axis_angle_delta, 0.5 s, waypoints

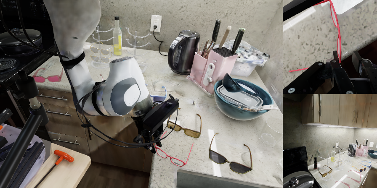R 236 -556 52, -8 -42 -90, -92 39 -10, 30. Camera -165 -603 613, 75 22 -63, 32 -95 5

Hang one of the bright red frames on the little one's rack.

position: 0.2 -1.0 -1.4; rotation: -0.98 -0.13 0.12 0.1; gripper: 0.0
